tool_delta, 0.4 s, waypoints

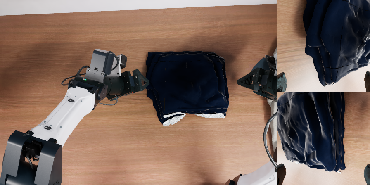R 351 773 320, -57 76 31, 79 61 -7, 90. L -19 791 328, 62 73 29, 76 -65 1, 91. Camera 910, -1 93 36, 100 1 0

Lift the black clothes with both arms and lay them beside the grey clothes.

R506486491505503496501 L506500489500503503501
